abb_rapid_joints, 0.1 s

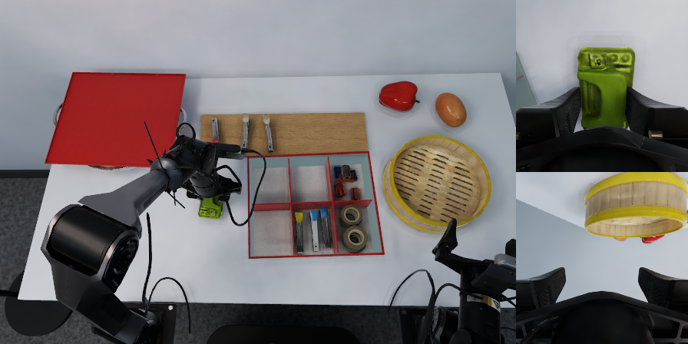R joints -24 1 1 8 20 -9, 169 -360 155, 89 -35 -29, 37 93 -1, 98. L joints -24 103 -60 -2 50 -15, 287 169 39, -2 0 -100, 11 99 0, 45. Camera 10 15 854, 38 6 -92, 2 -100 -5
T_ROB_R: MoveAbsJ [-24.0,0.6,1.4,8.5,19.6,-9.0], vmax, fine, tool0;
T_ROB_R: g_MoveTo 98.1;
T_ROB_L: MoveAbsJ [-23.5,103.0,-59.6,-2.4,50.1,-15.2], vmax, fine, tool0;
T_ROB_L: g_MoveTo 44.7;

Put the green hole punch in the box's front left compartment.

T_ROB_R: g_MoveTo 99.0;
T_ROB_L: MoveAbsJ [-29.4,96.4,-67.0,-1.7,63.4,-24.4], vmax, fine, tool0;
T_ROB_L: g_MoveTo 0.0;
